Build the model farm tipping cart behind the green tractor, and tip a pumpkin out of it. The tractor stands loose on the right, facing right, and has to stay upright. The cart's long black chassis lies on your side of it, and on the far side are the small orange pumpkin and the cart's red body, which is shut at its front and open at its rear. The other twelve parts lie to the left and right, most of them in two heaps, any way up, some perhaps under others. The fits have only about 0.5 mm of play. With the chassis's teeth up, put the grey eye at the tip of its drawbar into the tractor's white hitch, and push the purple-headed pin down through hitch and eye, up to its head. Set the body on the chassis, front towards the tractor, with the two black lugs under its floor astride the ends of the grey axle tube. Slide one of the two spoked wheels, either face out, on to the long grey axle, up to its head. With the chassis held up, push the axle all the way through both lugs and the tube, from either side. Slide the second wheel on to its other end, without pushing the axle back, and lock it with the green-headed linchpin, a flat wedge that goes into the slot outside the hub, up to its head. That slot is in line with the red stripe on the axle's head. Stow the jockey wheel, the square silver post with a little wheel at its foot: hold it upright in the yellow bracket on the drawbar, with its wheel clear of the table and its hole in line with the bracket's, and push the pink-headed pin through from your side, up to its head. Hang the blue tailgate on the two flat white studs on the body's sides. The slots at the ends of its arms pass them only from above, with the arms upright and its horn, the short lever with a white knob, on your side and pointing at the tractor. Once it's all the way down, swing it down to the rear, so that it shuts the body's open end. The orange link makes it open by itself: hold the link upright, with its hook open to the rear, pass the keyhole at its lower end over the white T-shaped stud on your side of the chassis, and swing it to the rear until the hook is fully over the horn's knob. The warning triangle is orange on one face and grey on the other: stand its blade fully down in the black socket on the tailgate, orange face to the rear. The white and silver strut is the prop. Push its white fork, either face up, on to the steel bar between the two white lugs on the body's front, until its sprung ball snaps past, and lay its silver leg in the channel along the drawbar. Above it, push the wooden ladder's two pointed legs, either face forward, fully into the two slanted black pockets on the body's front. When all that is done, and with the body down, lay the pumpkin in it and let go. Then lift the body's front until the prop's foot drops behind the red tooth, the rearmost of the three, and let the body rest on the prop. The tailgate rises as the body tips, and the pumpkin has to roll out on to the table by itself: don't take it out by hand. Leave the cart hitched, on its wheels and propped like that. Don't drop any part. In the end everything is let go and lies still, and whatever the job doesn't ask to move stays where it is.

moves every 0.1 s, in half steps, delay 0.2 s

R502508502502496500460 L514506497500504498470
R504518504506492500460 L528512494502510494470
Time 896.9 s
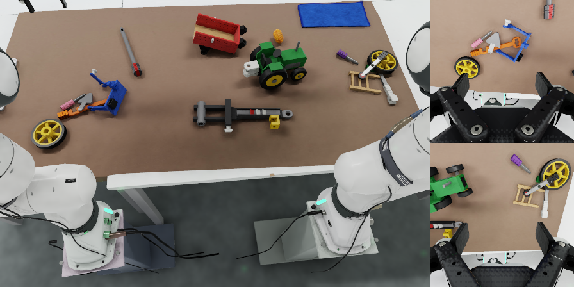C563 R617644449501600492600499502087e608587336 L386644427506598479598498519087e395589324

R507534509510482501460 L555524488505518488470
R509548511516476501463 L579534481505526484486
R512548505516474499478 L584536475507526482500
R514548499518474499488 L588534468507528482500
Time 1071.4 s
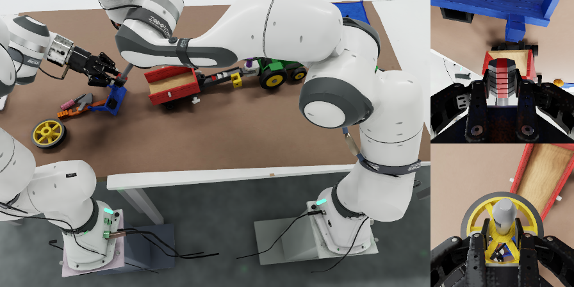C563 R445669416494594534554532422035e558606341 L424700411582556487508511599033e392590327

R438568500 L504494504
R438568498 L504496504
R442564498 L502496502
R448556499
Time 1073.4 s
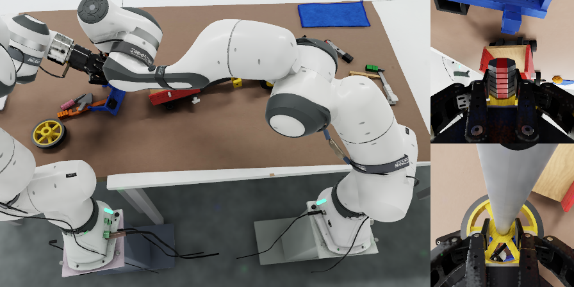C563 R431688415493593535554533423035e546621345 L425699412583555488507510599033e392590327

R488508497 L500502496
R492506495 L502502494
R494506494 L505500492
R494504494 L507498492
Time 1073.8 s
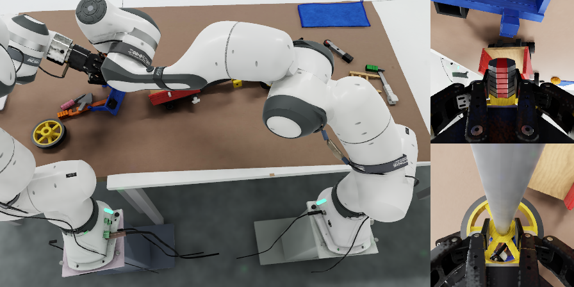C563 R430689416493593535553533422035e545622345 L424699413582556489506510599033e392590327

R496502496 L506498494
R496502498 L506496496
R496502498 L506496496
R496502498 L506496496
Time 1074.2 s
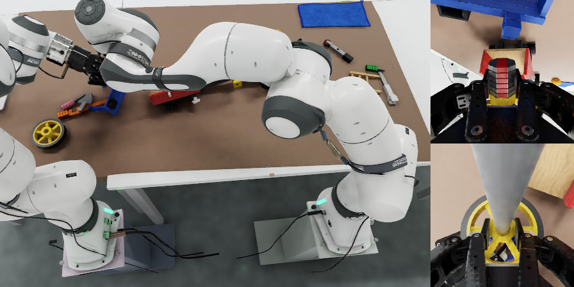C563 R429689415494594535553533421035e544623345 L423700412582556489506510599033e392590327

R496502498 L506496496
R496502498 L506496496
R496502498 L506496496
R496502498 L506496496
L506496496
L506496496
L506496496
R496500498498498502515 L506496498
R496500498498498502515 L506496498
R496500498498498502515 L506496498
R498502500498498502510 L506496498
R504504504 L502496500
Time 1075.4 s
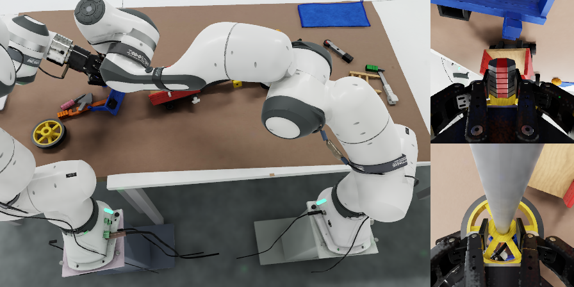C563 R429689415493594534553533421044e544623345 L424700412582556488507511599033e392590327

R509504511 L496496504
R509504511 L496496504
R509504511 L496498504
R509504511 L496498504
R509504511 L496498504
R509504511 L496496504
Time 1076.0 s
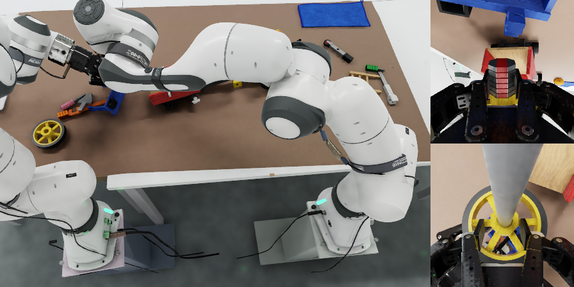C563 R428689414492594534552533421049e544623345 L425699411582556487508511599033e392590326

R509500509 L496496504
R510494505 L496498502
R512478499
R512462493
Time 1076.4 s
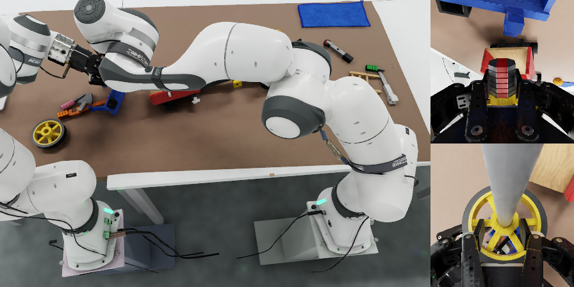C563 R428689414492594533552533421049e544623345 L425699412582556488507511599033e392590326

R515440487
R517420479
R524396475500500498508 L500504500
R528378472498502498508 L498510502
R542358475494504500507 L498512504
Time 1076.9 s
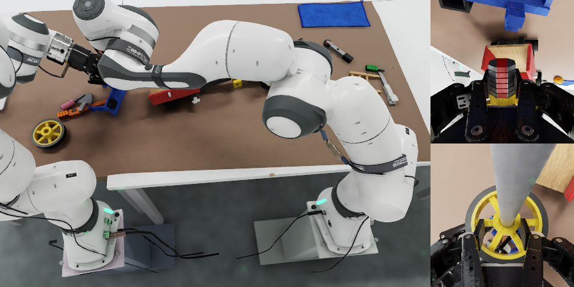C563 R428685414491594534552533422050e545622345 L425698411582555488508510599033e392589325

R553348479490506501500 L498512504
R575350489486508503500 L498512504
R594358500484508503500 L498512504
R608388507486508503500 L498512504
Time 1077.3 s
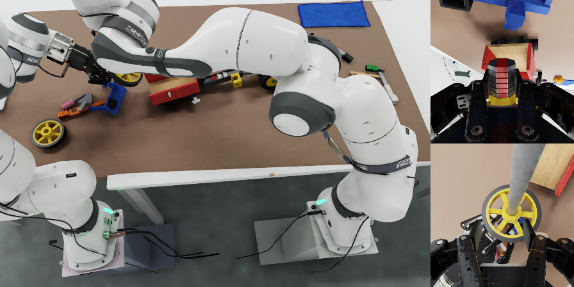C563 R431669413490594532550533420057e548618344 L425698411582555488508510599033e392589325

R614418505486506501500 L498510504
R616444498486506499500 L498508504
R621468490486504497500 L498504504
R623476486486504499500
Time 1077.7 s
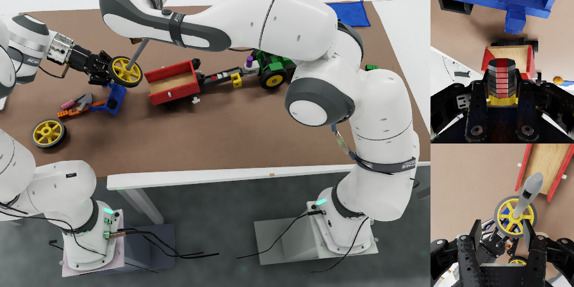C563 R442653418487595527545530416057e556610345 L425699411582556488507511599033e392590326

R623482486488504501500
R597484482492504499500
R601486483492504499500
R601490483492502501500
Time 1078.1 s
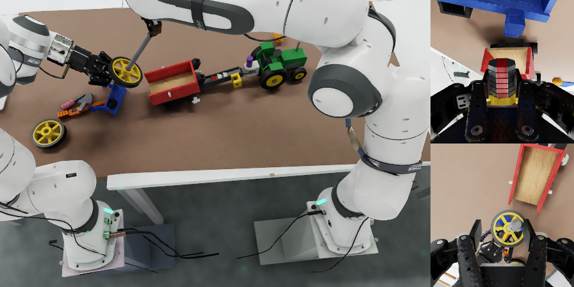C563 R457651422487597521542524413057e566601344 L424699412582556488507511599033e392590326

R611492487490502503500
R593490486492502501500
R599494486492504501500
R599500484492504501500
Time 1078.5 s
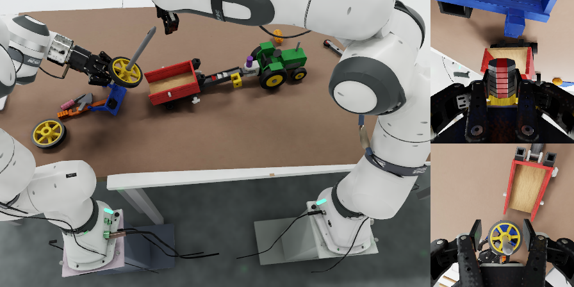C563 R468651424486598517540521411057e574596342 L424699412582556488507511599033e392590326

R605508485490504501500
R605526487490504503500
R603540487490504503500
R593548482490504503500
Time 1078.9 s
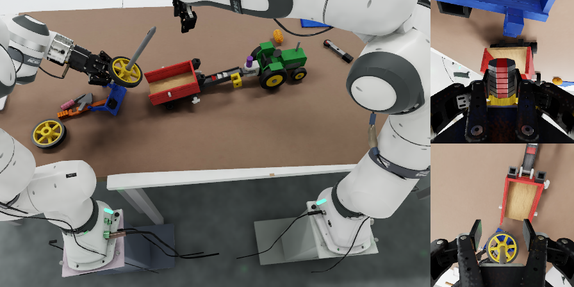C563 R478653427485598514537518409057e580593340 L424699412582556488507511599033e392590326

R578562477490504503500
R564570472490504503500
R554576471490504503500
R546580469488504503500
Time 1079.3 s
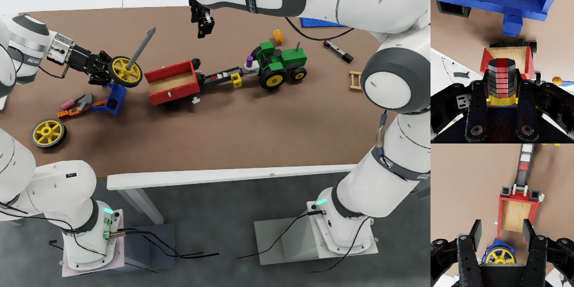C563 R490664429484598509533514407057e585591339 L424699412582556488507510599033e392590326

R540580471488502503500
R536580472490502503500
R526552476492502501500
R522556477492502501500
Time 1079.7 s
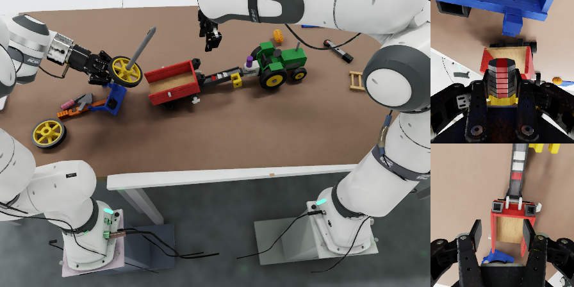C563 R494676429482598505530510405057e586591339 L424699412582556488507510599033e392590326

R517562481492502501500
R515568483492502501500
R517572485490502501500
R515564485492500501500
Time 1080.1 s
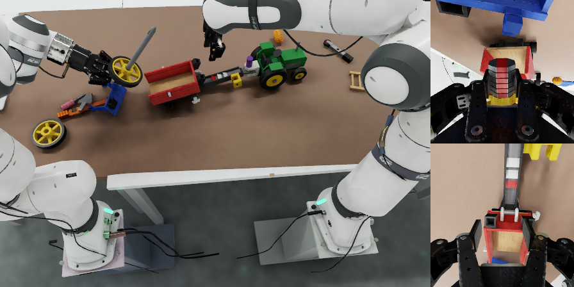C563 R497686428481598502527507404057e586591340 L424699412582556488507510599033e392590326

R511550485492500501500
R509536485494498502500
R507526482
R505520482496498502500
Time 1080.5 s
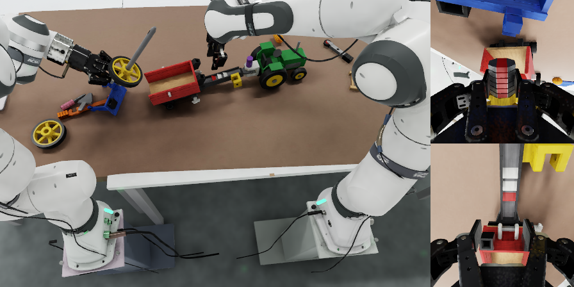C563 R499697429481598498525503403057e584593343 L424699412582556488507510599033e392590326

R505512482
R503510482
R503508482496498500500
R503510482
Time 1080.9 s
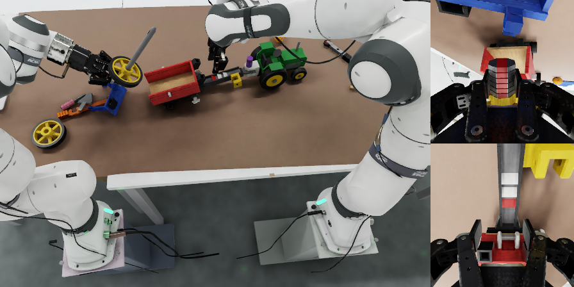C563 R499702429480598497524502403057e583594344 L424699412582556488507511599033e392590326

R503506482
R503506482
R503508482496498502500
R501504482
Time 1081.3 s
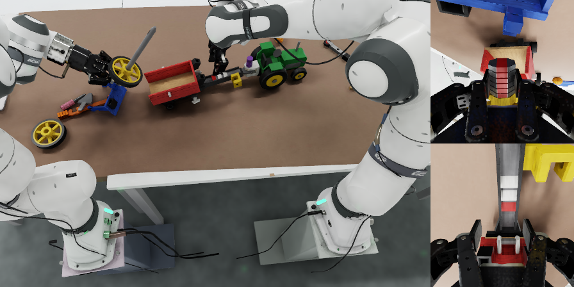C563 R500704429480598497524501403057e582594345 L424699412582556488507511599033e392590326

R501500482
R501496482
R501494482
R499492482
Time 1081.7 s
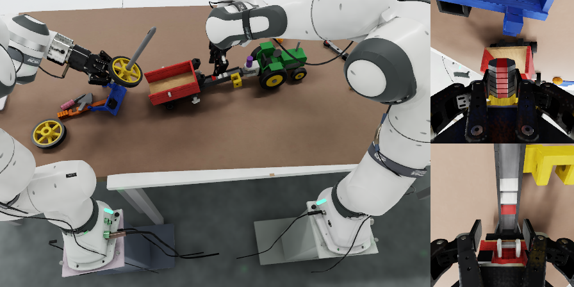C563 R500705429480598496523501403057e582594345 L424699412582556488507511599033e392590326

R501492482
R501492482
R501492484
R503492486
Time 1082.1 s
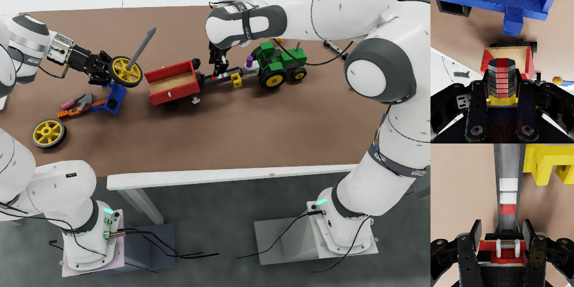C563 R500706428479598496524501403057e582594345 L424699412582556488507511599033e392590326

R505490490
R505492492
R504494496
hold
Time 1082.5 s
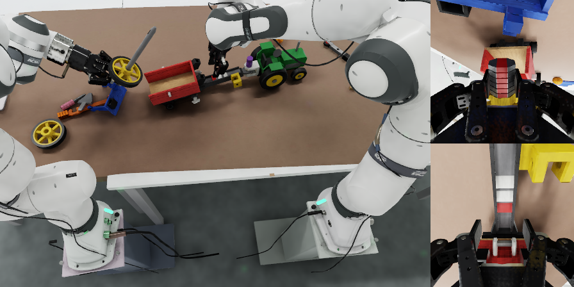C563 R500705427479598495525500403057e582594345 L424699412582556488507511599033e392590326

hold
hold
R500504502
R500502504
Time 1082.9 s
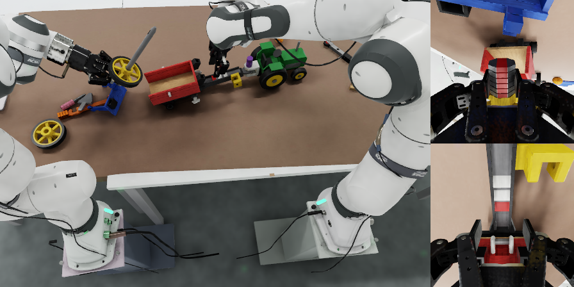C563 R500704426479598495525500403057e583594344 L424699412582556488507510599033e392590327

R500502504
R500502504
R500502504
R500502504
hold
R498508504 L503502510504502500490
R498514502 L505502522510504501490
R496528502 L509502549522510499490
R494542502 L511504573534516502490
R492554505 L514510595540520503490
R488562507 L517512605544522505490
R486550507 L517514585534516504490
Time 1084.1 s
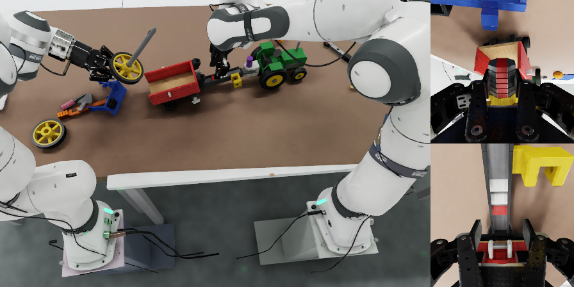C563 R501706426480598494524499403057e583594345 L425698417582556490512499599033e392590329

R486546507 L516514587534518504490
R486540507 L518512589538518506490
R486530505 L513510573532514506490
R488528505 L517508581534516506490
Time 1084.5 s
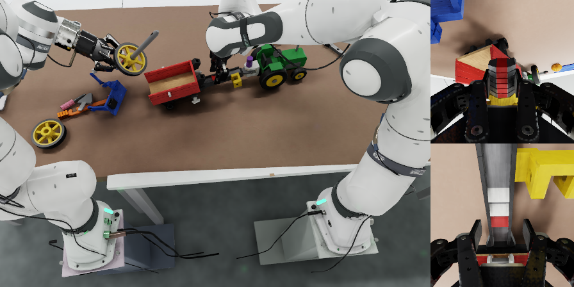C563 R501713426480598494524498403057e580595347 L427699429581558493522481596033e391593335

R488526505 L518508589538518506490
R488522505 L513508575530516506490
R488522505 L517508583534518506490
R488522505 L518510591536520508490
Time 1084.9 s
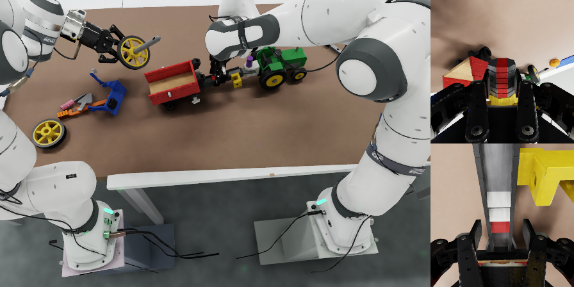C563 R501716426480598494524498403057e579596348 L429699441579561497531464588033e391596341

R488518505 L513510577532516508490
R490516505 L517510583533518510490
R490512505 L516510589537520510490
R490510505 L511508575529516510490
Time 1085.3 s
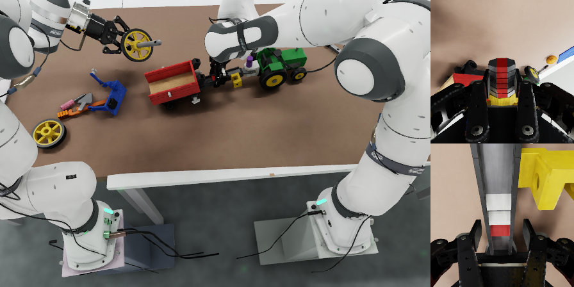C563 R500718426480598494524498403057e579597348 L431699451579562499538452579033e390599347

R490510505 L513508583531518512490
R490510505 L514510589535522514490
R490510505 L509510575531520514490
R494508504 L511512581533522516490
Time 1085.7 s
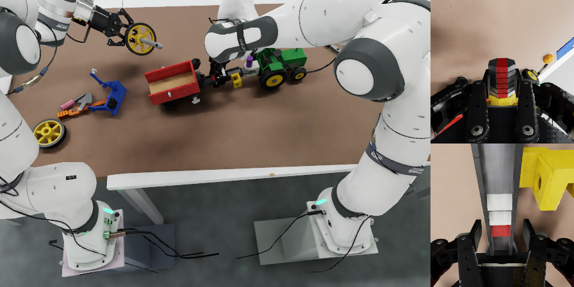C563 R500718426480598494524499403057e579597348 L433699460578563503544442568033e390602352

R496504504 L510514589535524518490
L507514575529520518490
R498496502 L511512583533522518490
R498496502 L512514591537524518490
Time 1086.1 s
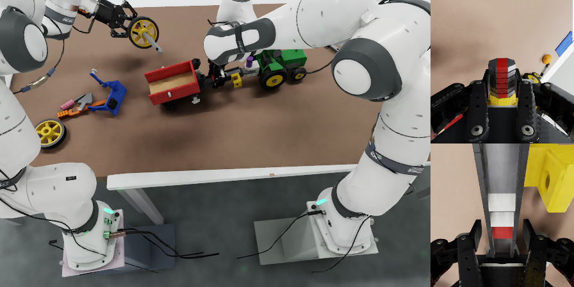C563 R499719426480598495525500403057e578598349 L435699472576564506553433552033e390607358

R498496502 L509512577531520518490
R498496502 L511512585531522518490
R498496502 L510514587533522520490
L509512575529518518490
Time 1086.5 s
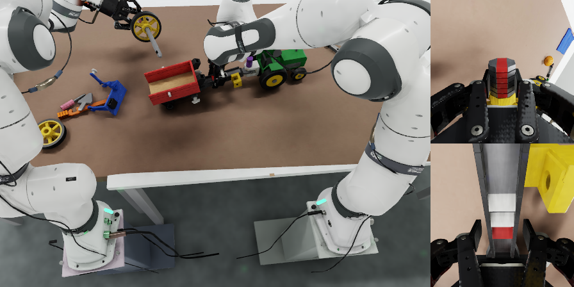C563 R499719426480598495525500403057e578598349 L436700482575566509559428537033e391613364

L510526569525516516490
L508536559521514515490
L505536548519512515490
L504538538513508513490
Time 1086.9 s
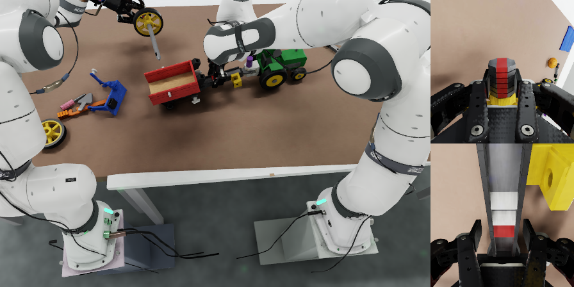C563 R499719427479598495525500403057e578598349 L438702490573567510564427523033e391618369

L502534528509506513490
L503530520507504512490
L503522518507502512490
L503518516507502512490
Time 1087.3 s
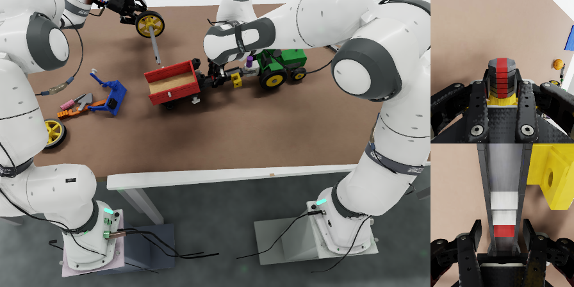C563 R499719427479598495525500403057e578598349 L438706493573568511565427519033e391622372

L503518514507502512490
L503518512505502510490
L501522512505502510490
L501522512505502510490
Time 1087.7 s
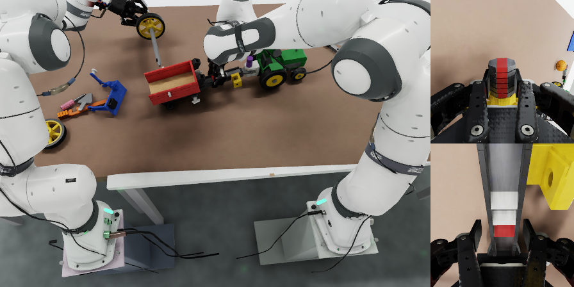C563 R499719427479598495525500403057e578598349 L438709493572568511566427519033e391624373

L501518512505502510490
L503510512505502510490
L503504512505502510490
L503502514507502510490
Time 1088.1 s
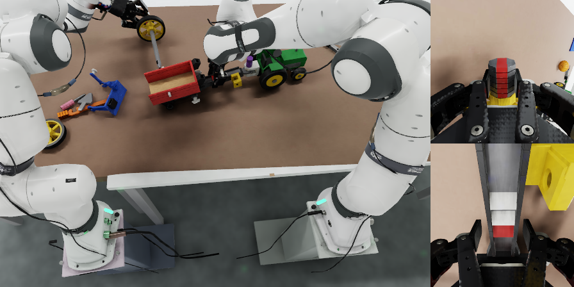C563 R499719426479598495525500403057e578598349 L438712493572568511566427519033e391624373

L503502514507502510490
L503502512505502510490
L503502510503502508490
L502502506502500506490
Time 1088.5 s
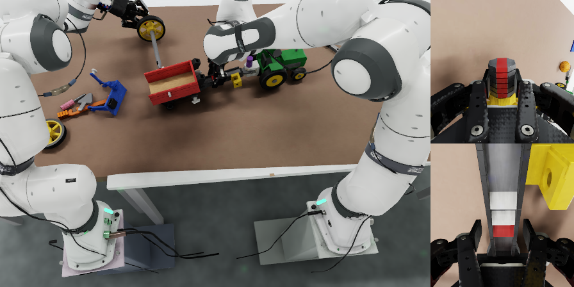C563 R499719426479598495525500403057e578598349 L438712494572569511567428518033e391625373

L500502504
L498504502
L496502500
hold
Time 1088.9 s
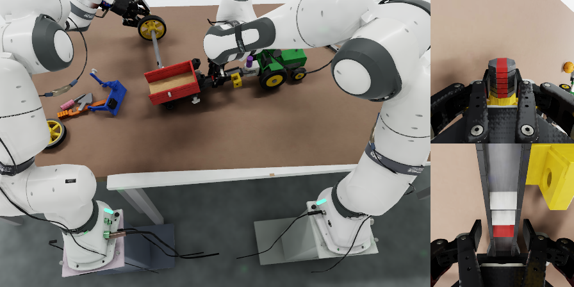C563 R499719426479598495525500403057e578598349 L439712495570571512569429515033e392625374

hold
hold
hold
R502500500500500500460
